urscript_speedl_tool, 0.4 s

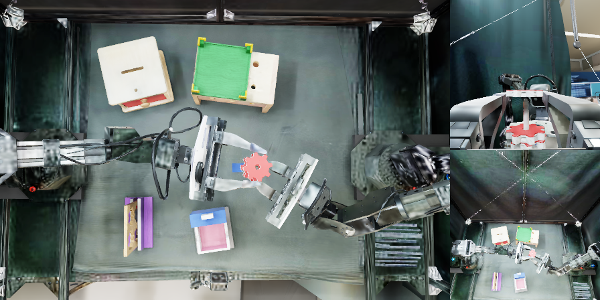R 61 606 1, -86 2 50, -50 0 -87, 17. L 65 511 -1, 85 -50 -17, -18 2 -98, 45. Camera 884, 2 100 6, 100 -2 0

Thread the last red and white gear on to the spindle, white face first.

speedl(in_tool([0.000, 0.000, 0.000, 0.00, 0.00, 0.00]), a=5) # right
rq_move(255) # right
speedl(in_tool([-0.022, 0.002, -0.010, 0.00, 0.00, 0.00]), a=5) # left
rq_move(255) # left
